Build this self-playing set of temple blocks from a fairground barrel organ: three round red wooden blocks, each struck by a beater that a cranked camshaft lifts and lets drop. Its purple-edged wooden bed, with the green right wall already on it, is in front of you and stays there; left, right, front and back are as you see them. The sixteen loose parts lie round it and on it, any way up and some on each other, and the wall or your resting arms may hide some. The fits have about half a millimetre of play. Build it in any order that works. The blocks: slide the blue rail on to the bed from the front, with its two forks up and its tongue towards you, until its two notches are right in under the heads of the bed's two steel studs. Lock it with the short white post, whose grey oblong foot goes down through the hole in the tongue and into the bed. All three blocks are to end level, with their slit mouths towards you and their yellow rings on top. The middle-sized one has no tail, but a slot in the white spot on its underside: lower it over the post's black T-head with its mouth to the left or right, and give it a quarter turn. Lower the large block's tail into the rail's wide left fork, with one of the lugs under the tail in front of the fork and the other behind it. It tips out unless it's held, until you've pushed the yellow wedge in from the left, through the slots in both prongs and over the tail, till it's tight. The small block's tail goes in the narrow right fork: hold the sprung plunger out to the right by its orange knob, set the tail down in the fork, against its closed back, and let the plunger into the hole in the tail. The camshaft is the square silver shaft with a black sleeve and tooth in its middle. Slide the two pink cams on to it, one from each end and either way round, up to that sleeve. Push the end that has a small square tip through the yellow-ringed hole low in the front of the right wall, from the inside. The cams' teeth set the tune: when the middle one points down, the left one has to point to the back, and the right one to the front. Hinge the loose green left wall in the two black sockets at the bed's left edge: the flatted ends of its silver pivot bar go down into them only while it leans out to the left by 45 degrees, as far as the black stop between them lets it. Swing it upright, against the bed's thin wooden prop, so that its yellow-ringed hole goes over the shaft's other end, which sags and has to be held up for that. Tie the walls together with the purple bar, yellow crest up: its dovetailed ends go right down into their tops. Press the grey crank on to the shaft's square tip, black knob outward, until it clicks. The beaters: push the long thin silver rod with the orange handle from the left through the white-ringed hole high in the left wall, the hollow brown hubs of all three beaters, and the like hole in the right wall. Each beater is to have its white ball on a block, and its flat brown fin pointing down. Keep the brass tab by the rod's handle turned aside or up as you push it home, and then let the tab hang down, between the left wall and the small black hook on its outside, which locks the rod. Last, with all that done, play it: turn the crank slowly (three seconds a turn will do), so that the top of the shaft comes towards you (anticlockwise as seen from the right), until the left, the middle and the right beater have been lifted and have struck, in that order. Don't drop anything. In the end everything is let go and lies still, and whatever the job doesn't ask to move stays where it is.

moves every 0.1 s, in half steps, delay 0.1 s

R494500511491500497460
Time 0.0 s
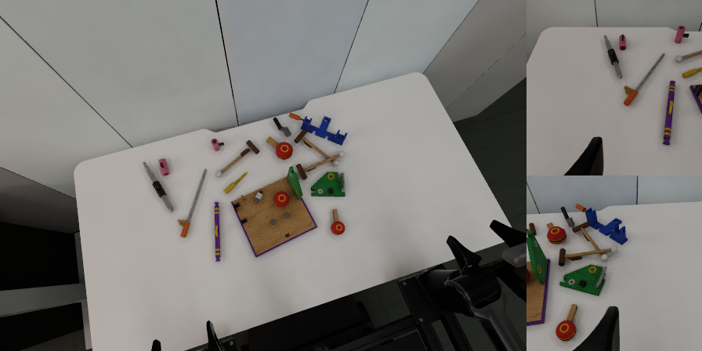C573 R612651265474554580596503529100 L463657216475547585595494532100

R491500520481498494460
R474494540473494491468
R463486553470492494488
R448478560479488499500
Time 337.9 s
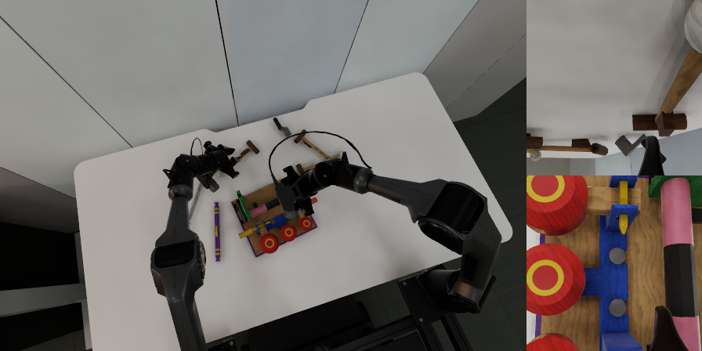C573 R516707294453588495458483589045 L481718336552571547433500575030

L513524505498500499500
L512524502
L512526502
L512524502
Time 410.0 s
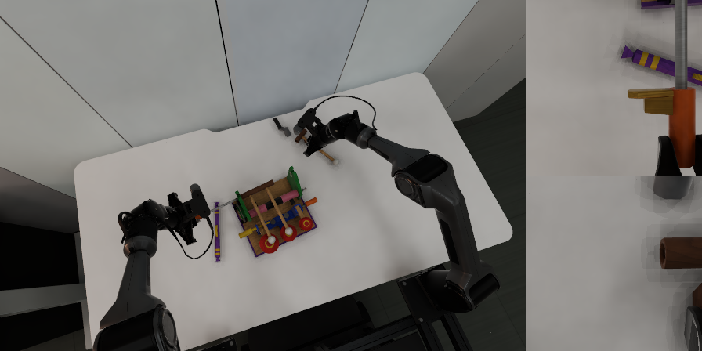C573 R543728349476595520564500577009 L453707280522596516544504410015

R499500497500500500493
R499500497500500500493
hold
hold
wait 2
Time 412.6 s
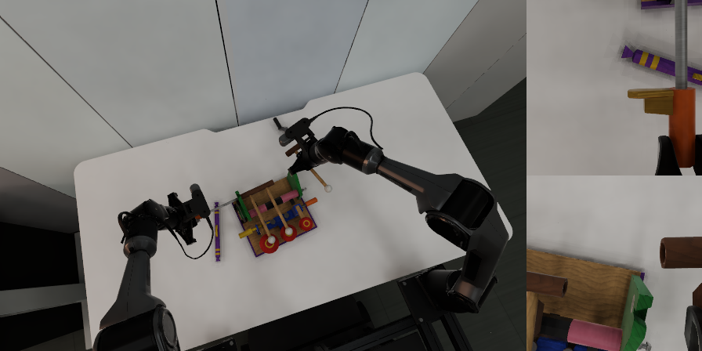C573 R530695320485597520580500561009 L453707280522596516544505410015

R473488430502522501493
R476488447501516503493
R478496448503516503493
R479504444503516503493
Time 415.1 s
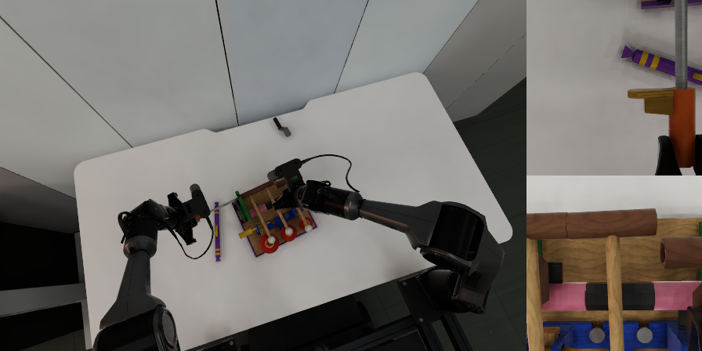C573 R523705297488596526590500543009 L453707280522596516544505410015

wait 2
R499502502
R501504504
R500506506
R499506508
R496504511
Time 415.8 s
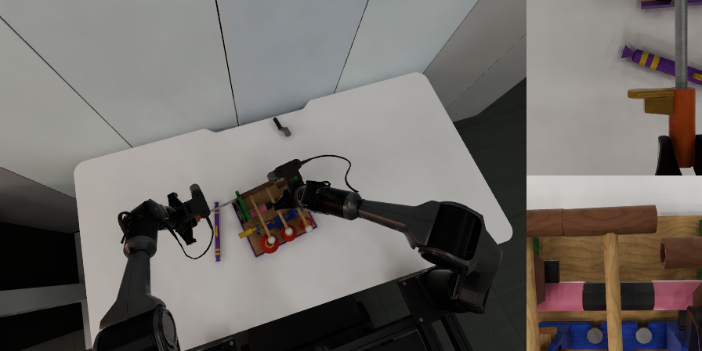C573 R523706297489596525590499543009 L453707280522596516544505410015

R494504513
R491504514
R492502516
R492504518
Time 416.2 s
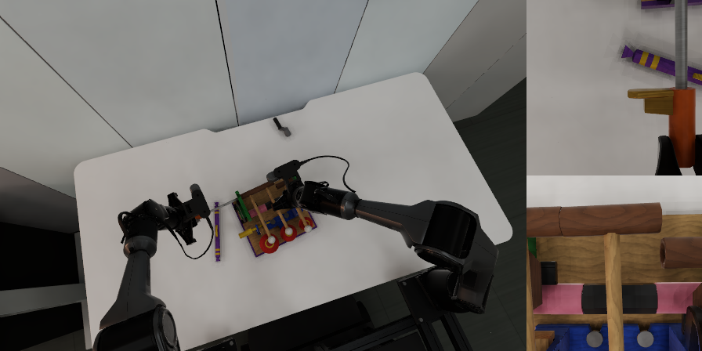C573 R522708298489596525590499543009 L453707280522596516544505410015

R490504522
R490504522
R491504520
R492502516
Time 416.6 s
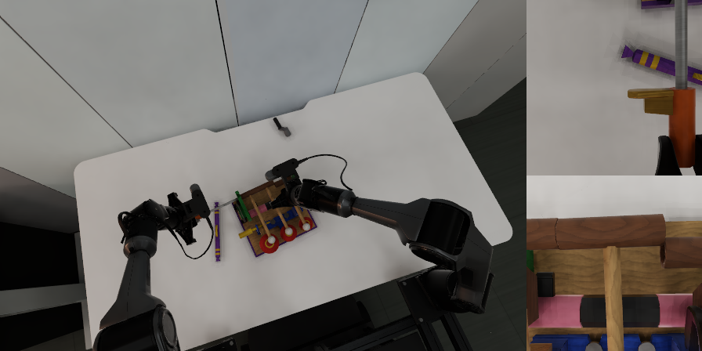C573 R522710299489596525590499543009 L453707280522596516544505410015

R495498513
R496496511
R496494511
R497494509
R497494509
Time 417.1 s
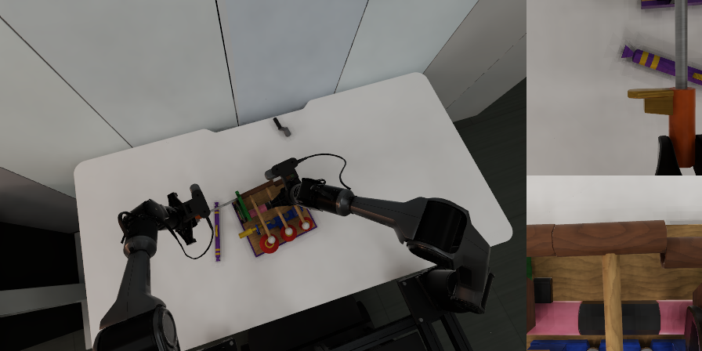C573 R521710300489596525590499543009 L453707280522596516544505410015

R496494507
R496496505
hold
hold
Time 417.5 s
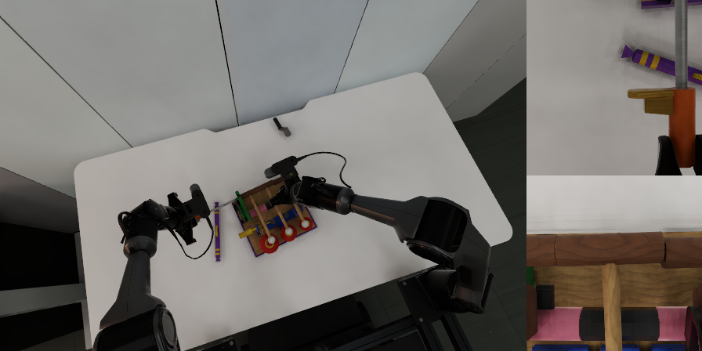C573 R521710301488596526590499543009 L453707280522596516544505410015

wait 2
L504498501
L505498504
L507498504
L511498506
L512498508
L516498510501502503490
L518496510
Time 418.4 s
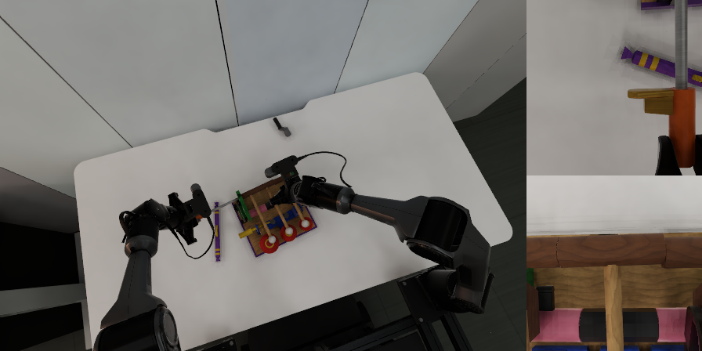C573 R521710302488596526590500543009 L453707280522596515544504410015

L519498513
L523498512
L525498515
L521500512
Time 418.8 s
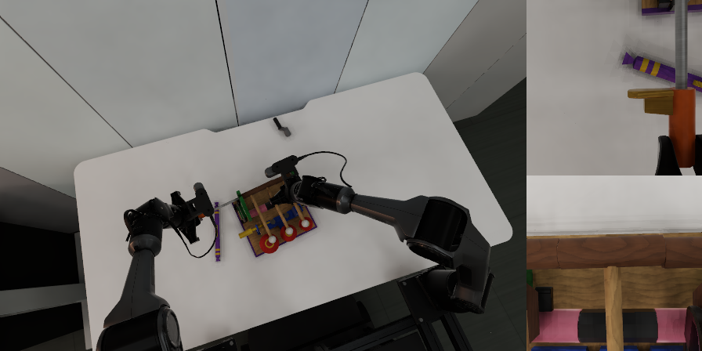C573 R521710302488596526591500542009 L455707281521597516544505410015

L520500511
L521500512
L525500515
L526500515
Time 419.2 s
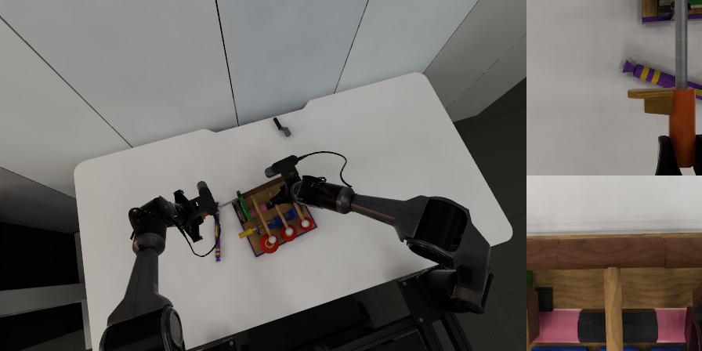C573 R521710302488596526591500542009 L457707282520597516543506410015

L521500513
L521500512
L523500512
L525500515
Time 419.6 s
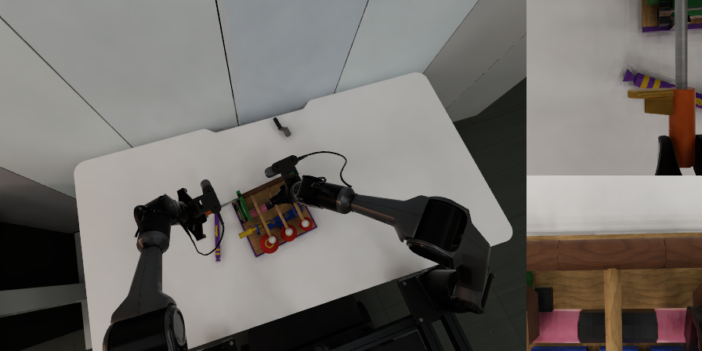C573 R521710302488596526591500542009 L459707283520597516543506410015

L526500515
L521500513
L521500512
L523500514
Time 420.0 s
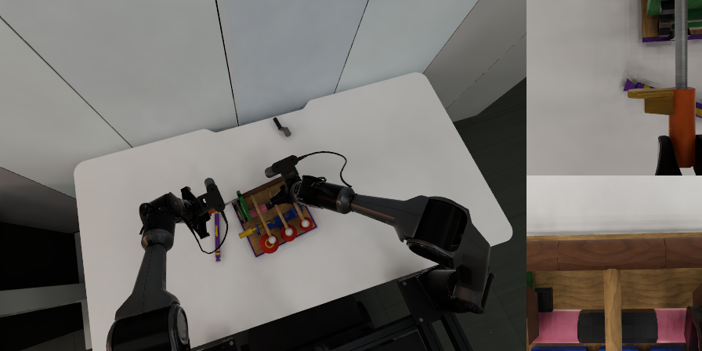C573 R521710302488596526591500542009 L461707284520597516543506410015

L525500515
L526500515
L523500514
L518500510
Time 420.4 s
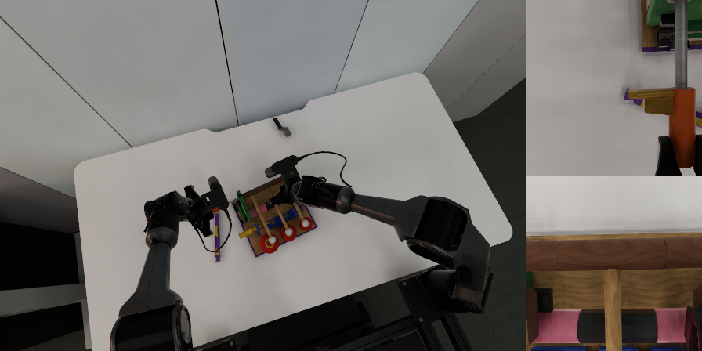C573 R521710302488596526591500542009 L463707285520597516543505410015

L512500508
L510500508
L510500508
L510500508
L508500507
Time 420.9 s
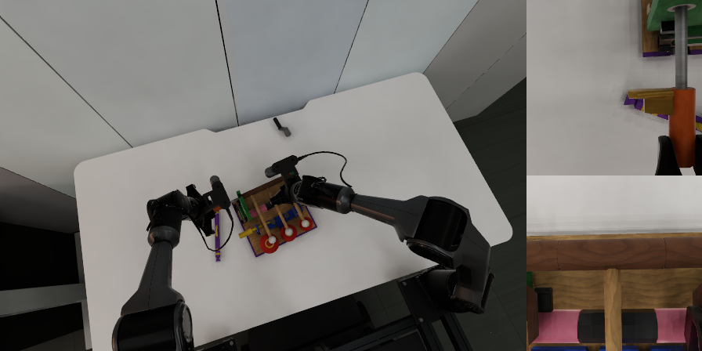C573 R521710302488596526591500542009 L464707285520597516543506410015

L507500504
L506500502
hold
hold
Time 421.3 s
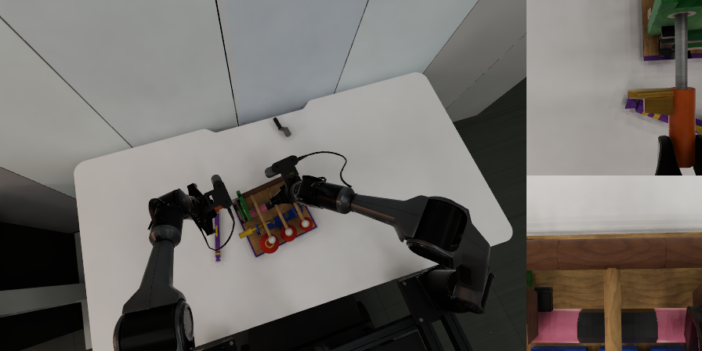C573 R521710302488596526591500542009 L465707286520597516543506410015

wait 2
R500500500499500502524
R500500500499500502524
R501500498500500500517
hold
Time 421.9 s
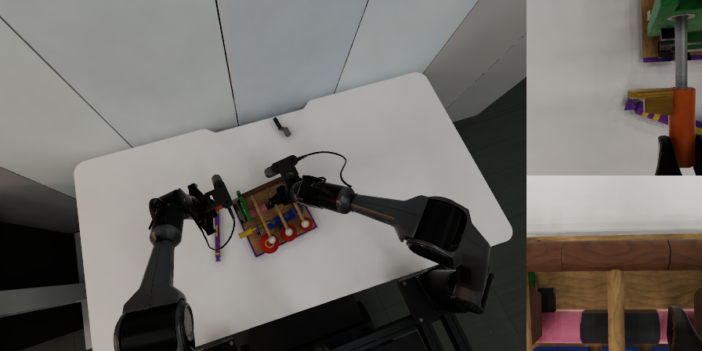C573 R521710302488596526590500543030 L465707286520597516543505410015

hold
R504500499
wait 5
R503488497
R504476493
R506458487
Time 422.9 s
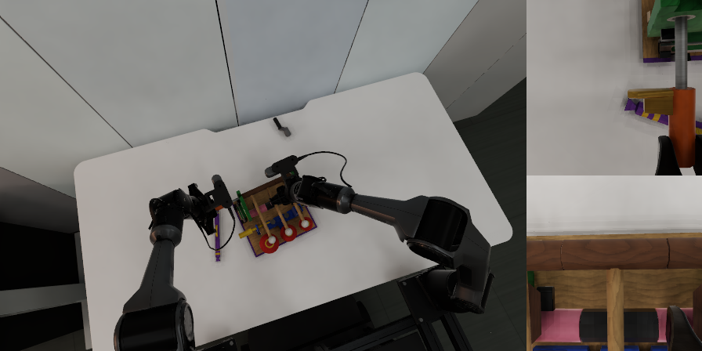C573 R521709302488596526591500542031 L465707286520597516543505410015

R506444481
R503460484
R502480488
R501498492
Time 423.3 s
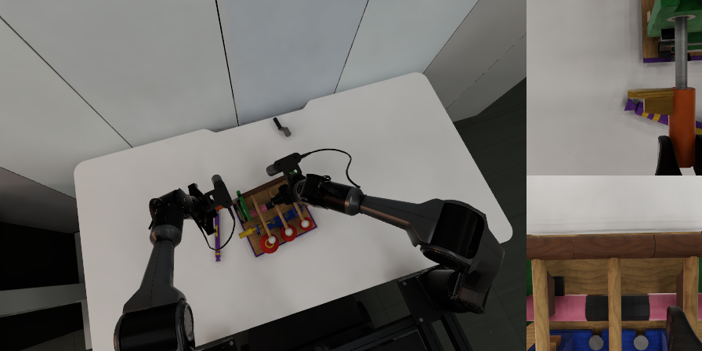C573 R522701300488596527591500542031 L465707286520597516543505410015

R500502494
R498500493
R498500493
R498500495
hold
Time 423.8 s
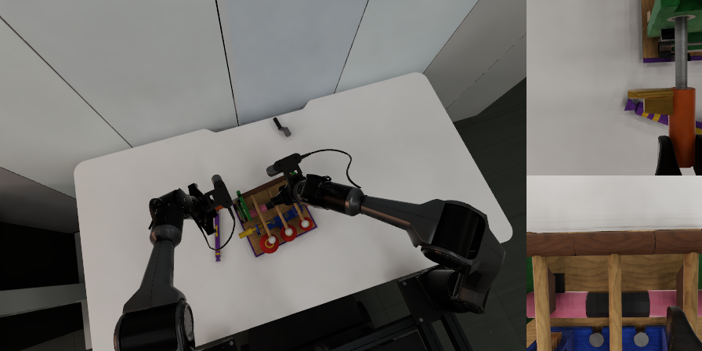C573 R522701300488596526591500542031 L465707286520597516543505410015

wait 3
L502500501501500498490
L504500501
L506500502
L509500505
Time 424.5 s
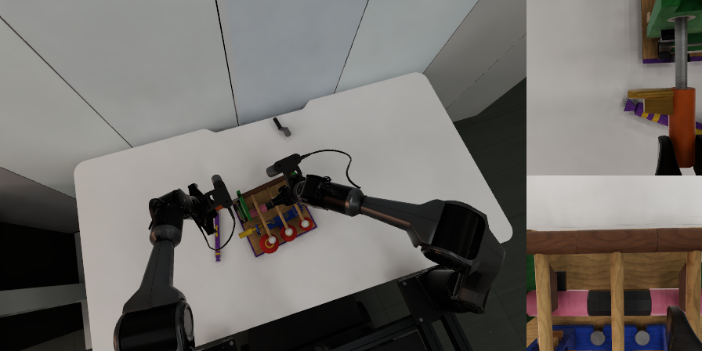C573 R522702299488596526591500542031 L466707286521597516543505410015

L513500506
L515500507501498498490
L518500508
L520500511
L523500512
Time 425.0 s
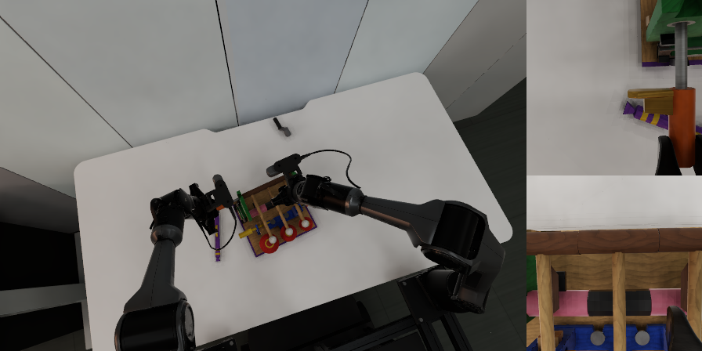C573 R522702299488596526591500542031 L467707286521596516544505410015

L525500513
L520500511
L518500510
L520500511
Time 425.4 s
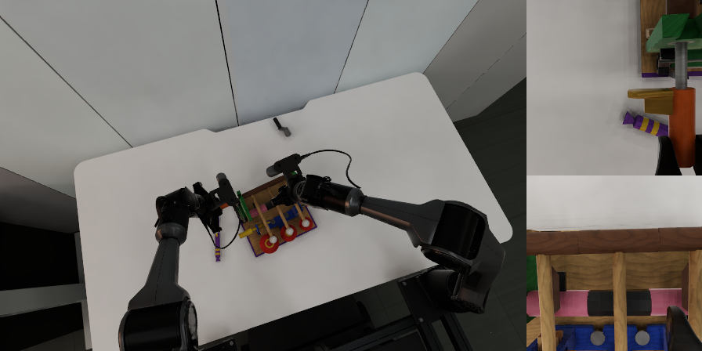C573 R522702299488596526591500542031 L469707287521596516544505410015

L523500512
L523500514
L518500510
L518500510
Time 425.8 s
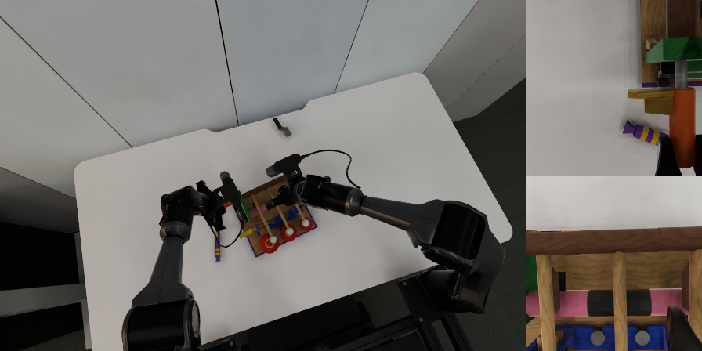C573 R522702299488596526591500542031 L472707288522596516544505410015

L518500510
L521500513
L521500513
L518500510
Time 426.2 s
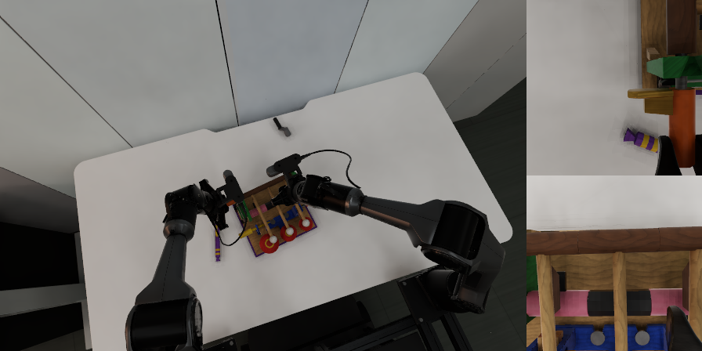C573 R522702299488596526591500542031 L473707289522596516544505410015

L516498510
L512500508
L510500508
L508498507
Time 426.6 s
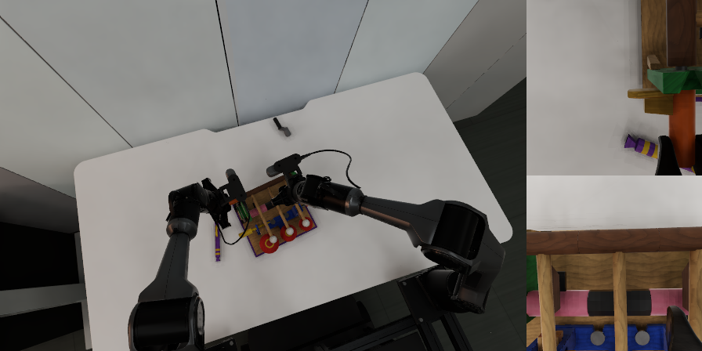C573 R522702299488596526591500542031 L475707290522596516544505410015

L507500504
L506500506
L506498506
L507500504
L508500503
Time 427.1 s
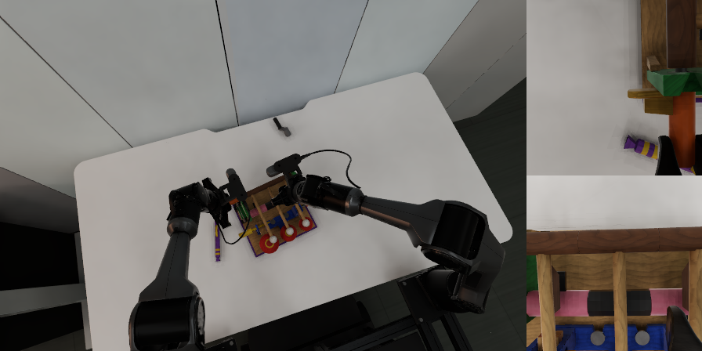C573 R522702299488596526591500542031 L475707290522596515544505410015

L507500504
L505500504
L502500501
L497502497500500500490
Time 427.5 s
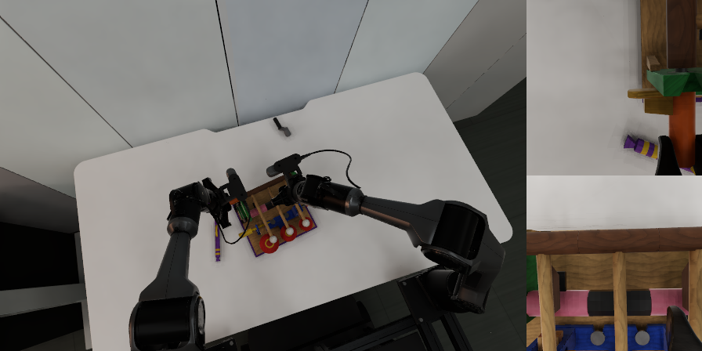C573 R522702299488596526591500542031 L475707290521596515544504410015

L497502497500500500523
L497502497500500500523
L497502497500500500518
L491502495
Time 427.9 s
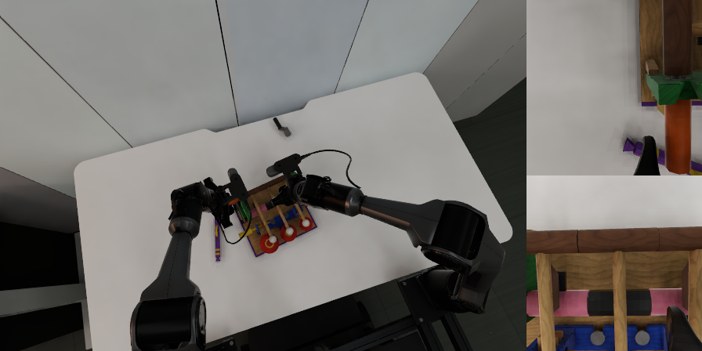C573 R522702299488596526591500542031 L476707290522596515544504410035

L491502497
L491502495
L493502496
L495502496
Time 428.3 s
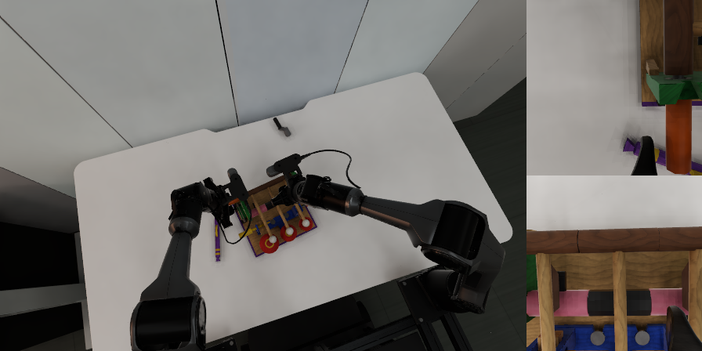C573 R522702299488596526591500542031 L476707290522596515544504410036

hold
hold
hold
hold
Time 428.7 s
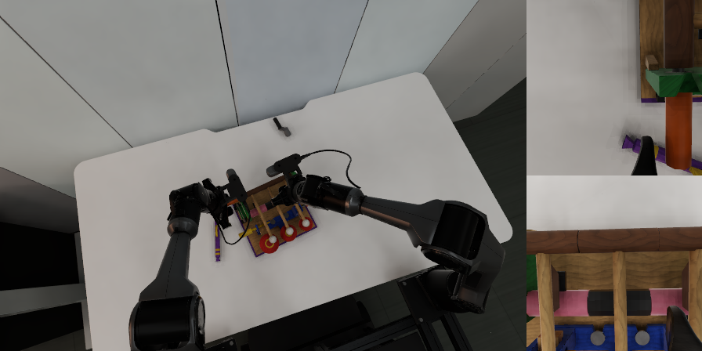C573 R522702299488596526591500542031 L475708290522596515544504410036

hold
L497486497
L493474496
L490452492501496498500
L487434489498494499500
L485412489500482500500
L484398490499468502500
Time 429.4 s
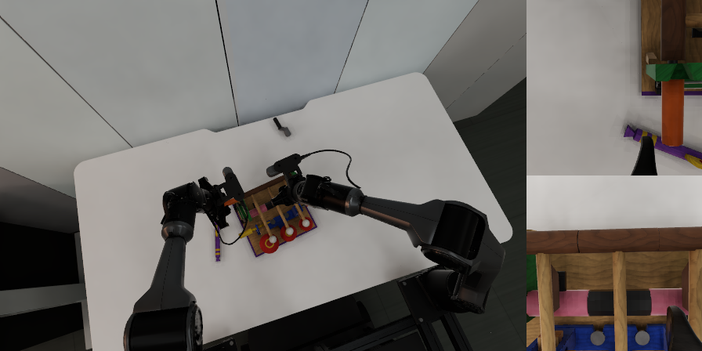C573 R522702299488596526591500542031 L474700289522596517546505412036

L482402490501458503500
L483412488501454503500
L485444489504454501500
L488472492504454499500
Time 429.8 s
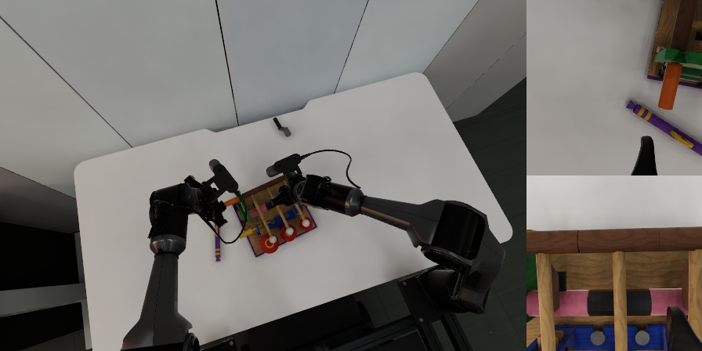C573 R522702299488596526591500542031 L471685288517596523565506424036

L489508494505454498500
L489532501507454498500
L489552501510454497500
L489564501511454498500
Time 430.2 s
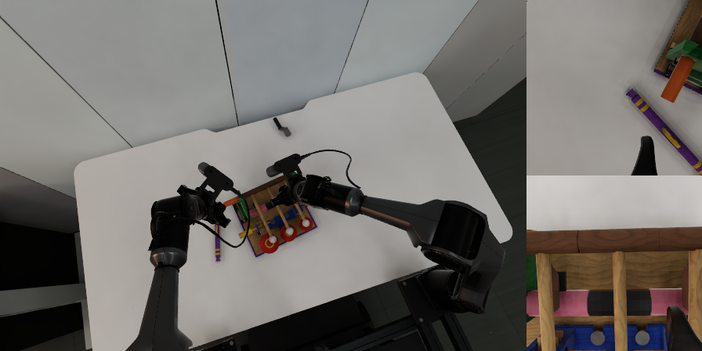C573 R522702299488596526591500542031 L469687286512595528583506444036

L489572494512456496500
L491576490515456494500
L494554494512470496500
L496552488512472496500
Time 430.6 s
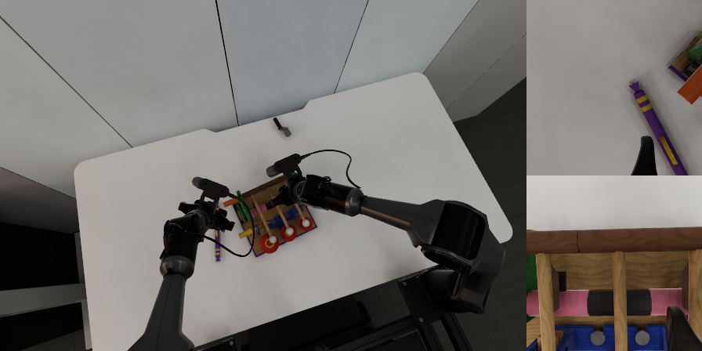C573 R522702299488596526591500542031 L468699283506593535594506466036

L496560482512470496500
L498556482510472495500
L498556474511472493500
L498552470511474493500
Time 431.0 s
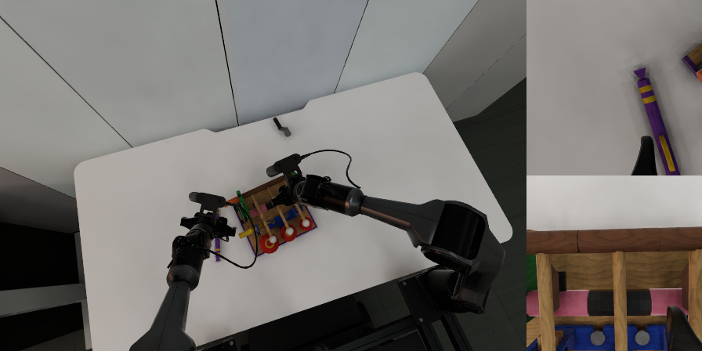C573 R522702299488596526591500542031 L467708279502591541598505483036

L498550468511474493500
L500534481506482496500
L501524484506486496500
L501518484508488496500
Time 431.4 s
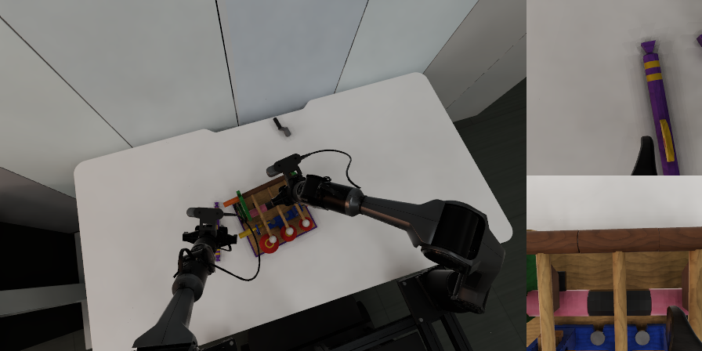C573 R522702299488596526591500542031 L466715274499589545600503496036

L503520480506488496500
L504518482506492496500
L505516485505496498500
L505514487505494498500
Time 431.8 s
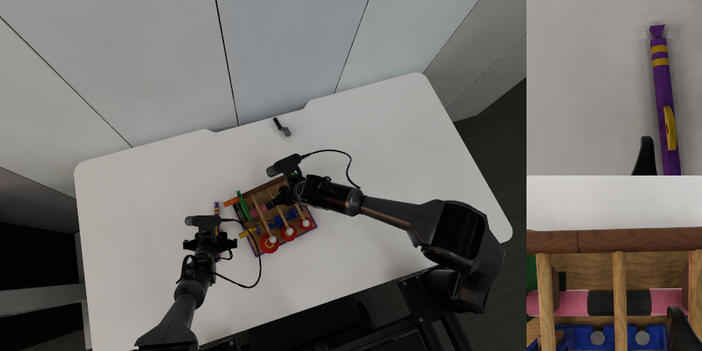C573 R522702299488596526591500542031 L466717270497588548600501504036

L504514489503494497500
L504514489503494497500
L504514489503496497500
L504510493
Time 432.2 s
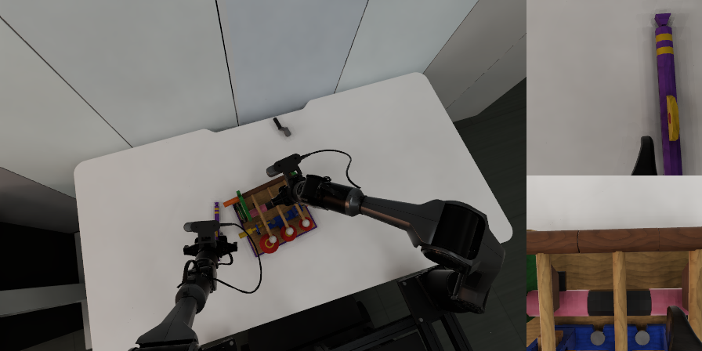C573 R522702299488596526591500542031 L466719268496587550600500508036

L504506499
L504504501
L504506501
L504506501
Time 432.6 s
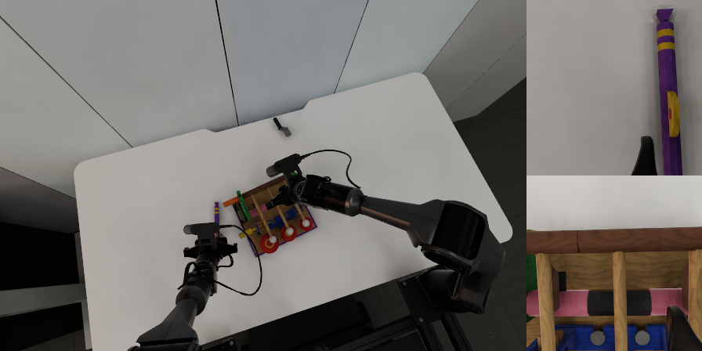C573 R522702299488596526591500542031 L466719268496586551600499509036

L504504501
hold
hold
hold
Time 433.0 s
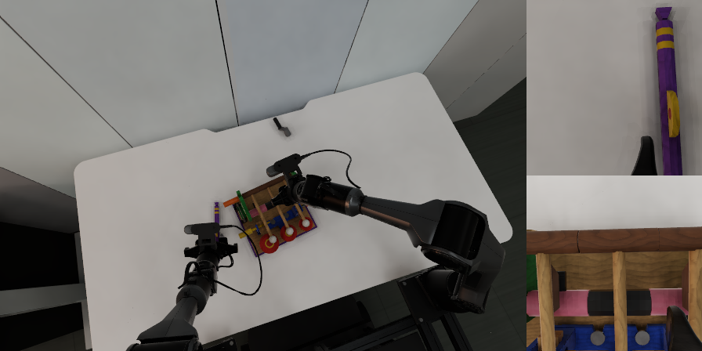C573 R522702299488596526591500542031 L466720267497586550600499508036

L501504504
L502510507
L501510509499500502500
L502510513
L501508517
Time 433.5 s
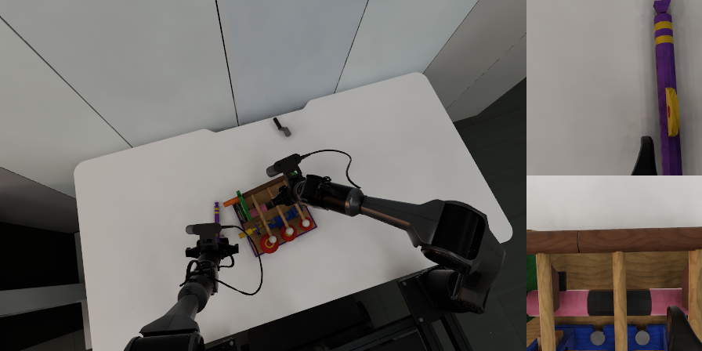C573 R522702299488596526591500542031 L467722267497587549600499508036

L499508516
L497508516
L497508516
L497508516
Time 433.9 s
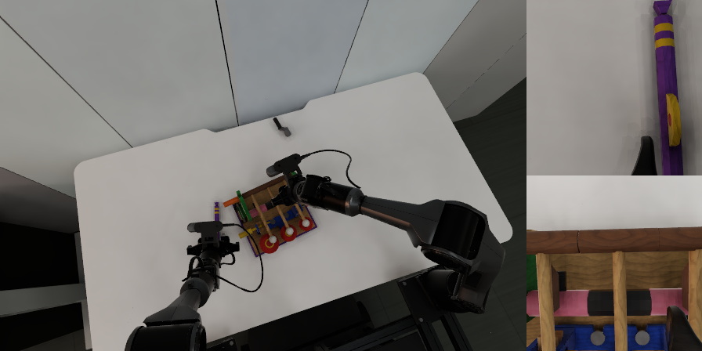C573 R522702299488596526591500542031 L467724269497587549600499508036

L497510516
L497510516
L497510516
L496510518
